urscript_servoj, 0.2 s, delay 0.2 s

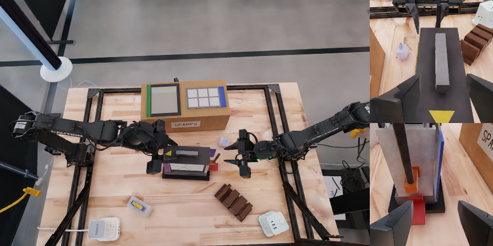R joints 16 51 19 -1 20 13, -26 -166 126, 10 85 -51, 99 -11 0, 44. L joints -7 79 63 -20 -1 -1, -38 46 238, -6 -81 -59, -100 7 0, 44. Camera -291 9 1034, 41 -1 -91, -3 -100 -1
servoj([0.2851, 0.8938, 0.3302, -0.0112, 0.3472, 0.2203]) # right
rq_move(114) # right
servoj([-0.1137, 1.3797, 1.1022, -0.3554, -0.0260, -0.0160]) # left
rq_move(114) # left

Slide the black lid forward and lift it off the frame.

servoj([0.3265, 0.9202, 0.3252, 0.0386, 0.3733, 0.2255]) # right
